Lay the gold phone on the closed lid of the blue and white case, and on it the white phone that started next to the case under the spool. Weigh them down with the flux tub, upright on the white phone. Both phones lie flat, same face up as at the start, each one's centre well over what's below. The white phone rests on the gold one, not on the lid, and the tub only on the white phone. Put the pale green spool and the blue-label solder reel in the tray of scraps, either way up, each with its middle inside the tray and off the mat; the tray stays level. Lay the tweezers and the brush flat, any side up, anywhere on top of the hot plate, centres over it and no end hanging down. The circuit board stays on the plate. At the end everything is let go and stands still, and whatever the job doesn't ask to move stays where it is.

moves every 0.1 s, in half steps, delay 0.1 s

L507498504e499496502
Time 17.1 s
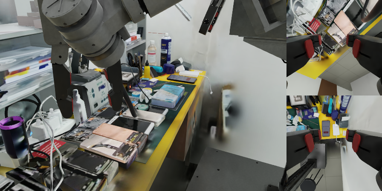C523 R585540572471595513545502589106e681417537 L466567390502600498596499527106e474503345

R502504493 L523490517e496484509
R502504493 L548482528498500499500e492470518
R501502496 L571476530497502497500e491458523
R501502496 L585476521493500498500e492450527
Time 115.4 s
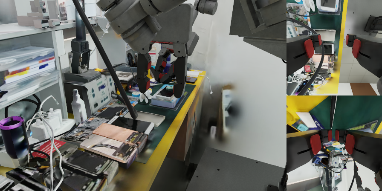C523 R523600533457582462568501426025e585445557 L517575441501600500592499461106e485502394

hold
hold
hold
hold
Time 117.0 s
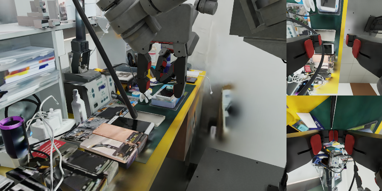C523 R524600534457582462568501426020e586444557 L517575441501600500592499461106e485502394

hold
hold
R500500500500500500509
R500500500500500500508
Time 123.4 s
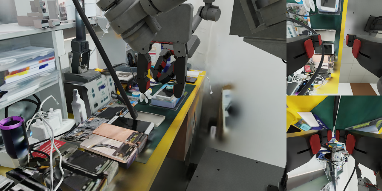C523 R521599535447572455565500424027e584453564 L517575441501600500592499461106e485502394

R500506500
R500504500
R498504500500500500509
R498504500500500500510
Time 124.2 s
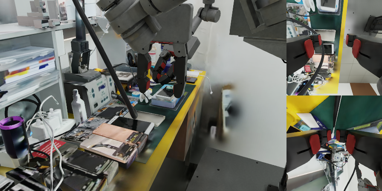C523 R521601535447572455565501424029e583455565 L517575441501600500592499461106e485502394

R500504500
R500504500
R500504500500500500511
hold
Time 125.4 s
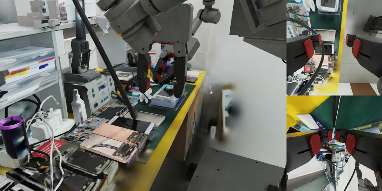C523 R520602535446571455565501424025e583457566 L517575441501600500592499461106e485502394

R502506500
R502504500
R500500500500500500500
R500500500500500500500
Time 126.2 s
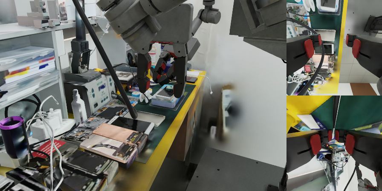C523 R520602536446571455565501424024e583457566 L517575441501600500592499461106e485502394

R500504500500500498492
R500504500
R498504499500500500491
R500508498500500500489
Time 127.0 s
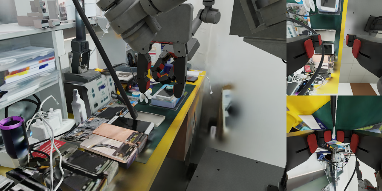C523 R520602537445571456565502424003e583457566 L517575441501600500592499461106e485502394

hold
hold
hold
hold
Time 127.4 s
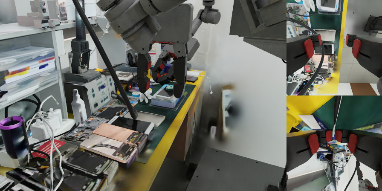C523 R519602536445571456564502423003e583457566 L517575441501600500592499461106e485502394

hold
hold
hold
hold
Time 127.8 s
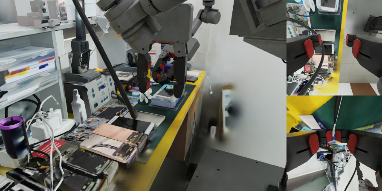C523 R520602536445571456564502423003e583457566 L517575441501600500592499461106e485502394

hold
hold
hold
hold
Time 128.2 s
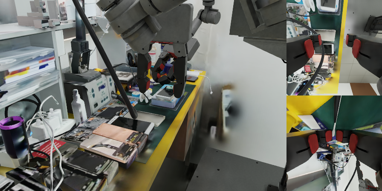C523 R520602536445571456564501423003e583457566 L517575441501600500592499461106e485502394

hold
hold
hold
hold
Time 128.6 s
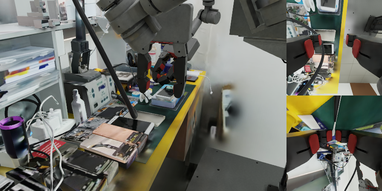C523 R520602536445571456564501423005e583457566 L517575441501600500592499461106e485502394

hold
hold
hold
hold
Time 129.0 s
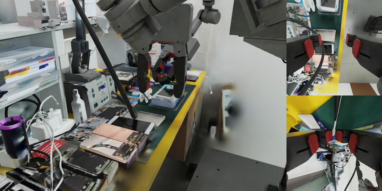C523 R520602536446571456564501424003e583457566 L517575441501600500592499461106e485502394

hold
hold
hold
hold
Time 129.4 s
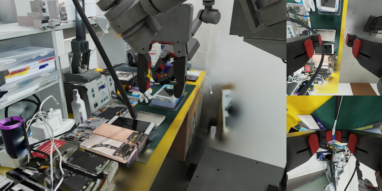C523 R520602536446571456564501424004e583457566 L517575441501600500592499461106e485502394

hold
hold
hold
hold
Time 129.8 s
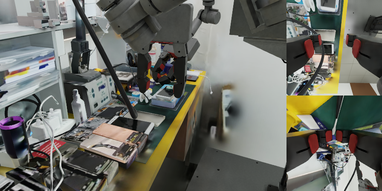C523 R520602536446571456564501424003e583457566 L517575441501600500592499461106e485502394

hold
hold
hold
hold
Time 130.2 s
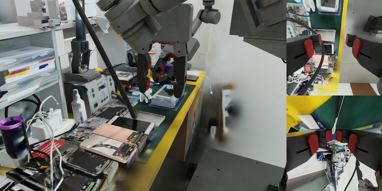C523 R520602536446571455564501424004e583457566 L517575441501600500592499461106e485502394

hold
hold
hold
hold
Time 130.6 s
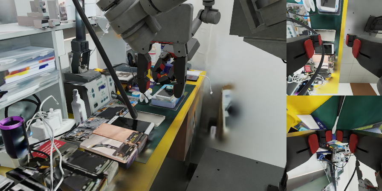C523 R520602536446571455564501424004e583457566 L517575441501600500592499461106e485502394

hold
hold
hold
hold
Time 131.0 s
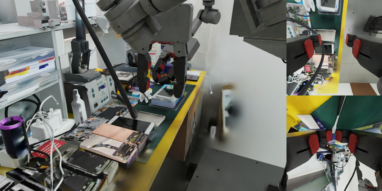C523 R520602536446571455565501424004e583457566 L517575441501600500592499461106e485502394

hold
hold
hold
hold
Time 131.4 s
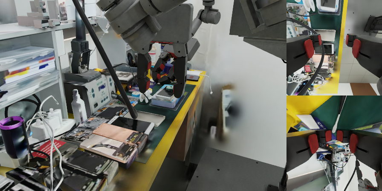C523 R520602536446571455565501424006e583457566 L517575441501600500592499461106e485502394

hold
hold
hold
hold
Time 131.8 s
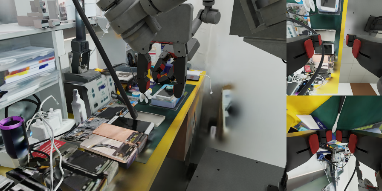C523 R520602536446571455565501424004e583457566 L517575441501600500592499461106e485502394

hold
hold
hold
hold
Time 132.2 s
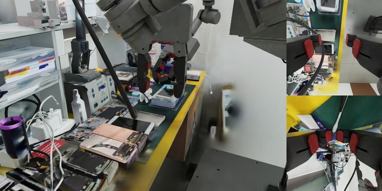C523 R520602536446571455565501424004e583457566 L517575441501600500592499461106e485502394

R500500502500500498496
hold
R500498500
hold
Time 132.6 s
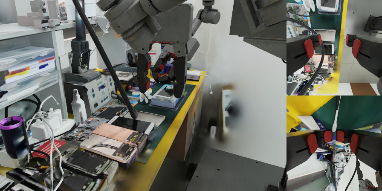C523 R520602536446572456564501423002e583457566 L517575441501600500592499461106e485502394

hold
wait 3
R500492498
R497486497
R489490488
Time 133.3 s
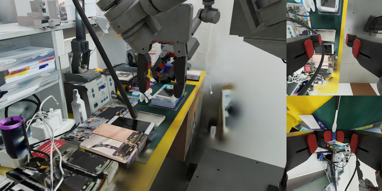C523 R520601536446572456564501423002e583456566 L517575441501600500592499461106e485502394

R483496481
R491498488
R491498488
R484498483
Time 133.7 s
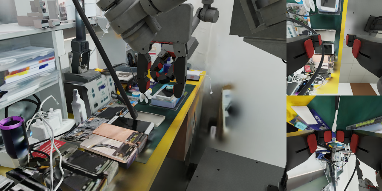C523 R518600533447572455565501424002e583455563 L517575441501600500592499461106e485502394

R489498488
R488498486
R483498481
R489498488
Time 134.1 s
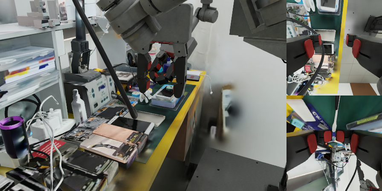C523 R515600530447572456565501424002e582454561 L517575441501600500592499461106e485502394

R498498499500500498525
R500498500500500498525
R498496500500500500524
R500494500
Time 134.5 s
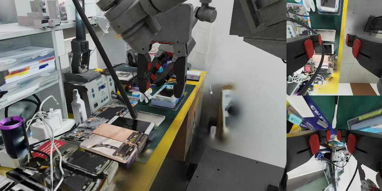C523 R513599529447572455565500424032e581453560 L517575441501600500592499461106e485502394

R507486504
R513478509
R515484513500502500510
R516492515
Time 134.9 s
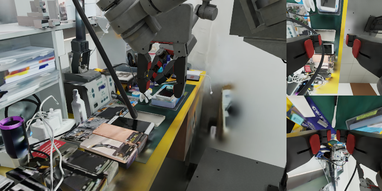C523 R515596530447572456565500424030e583451560 L517575441501600500592499461106e485502394

R515496513
R517498512500502500500
R515496511
R513498509
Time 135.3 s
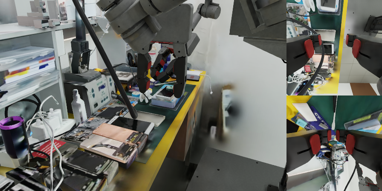C523 R519596532447572456564500423021e584450562 L517575441501600500592499461106e485502394

R508498506500502500510
R508498506498502500540
R508498508498502500540
R508498508500500500540
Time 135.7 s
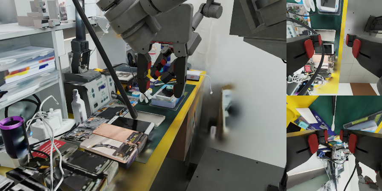C523 R521595534446572456563500422065e586449563 L517575441501600500592499461106e485502394

R508498506500500500534
R507498504500502500515
R505498505
R507498504
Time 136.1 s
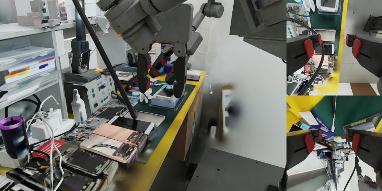C523 R523595535446572456562499422106e586449564 L517575441501600500592499461106e485502394

R505500505
R505500503
R505498503
R503498503
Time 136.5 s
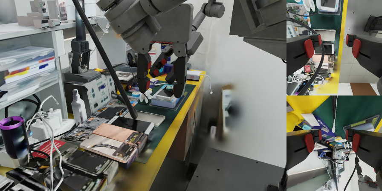C523 R524595536446572457562500421106e587449565 L517575441501600500592499461106e485502394

R503500503
R505500503
R503498503
R503500503
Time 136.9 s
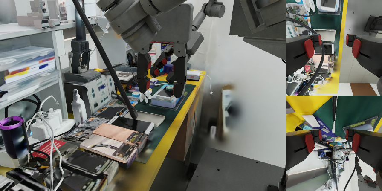C523 R525595537446572457562500422106e587449565 L517575441501600500592499461106e485502394

R505500503
R504498501
R502498501500502500500
R503498503
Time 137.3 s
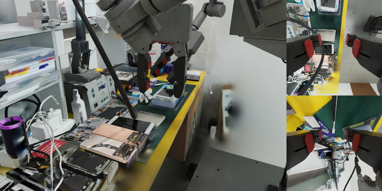C523 R526594537446572457562500422106e588449566 L517575441501600500592499461106e485502394

hold
R500498500
hold
hold
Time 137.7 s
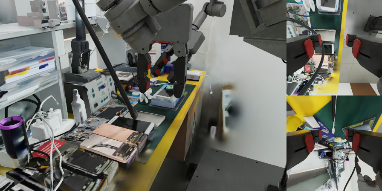C523 R526594537446572457562500421106e588448566 L517575441501600500592499461106e485502394

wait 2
R499504502500500500460
R495506505502500501460
R497506503502500501461
R500508500500500500462
R500508500
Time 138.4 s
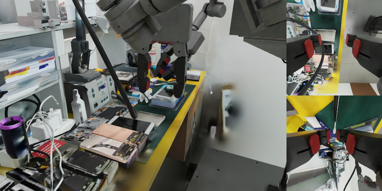C523 R525595538445572458562501421031e588449566 L517575441501600500592499461106e485502394

R500508500
R500514500500500500510
R500518500
R500518500
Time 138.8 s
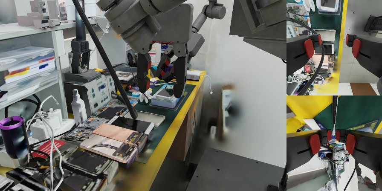C523 R526598538445572458562501421026e587451567 L517575441501600500592499461106e485502394

R500518500
R500516500500500500512
R500514500
R500508500500500500486
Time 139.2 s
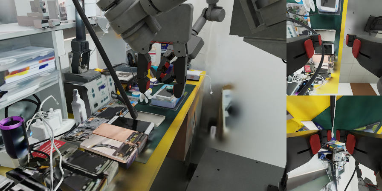C523 R525601538445572457562500421021e585455568 L517575441501600500592499461106e485502394

R500504500500500500495
R498504500
R498504500500500500492
R498502499500500500485
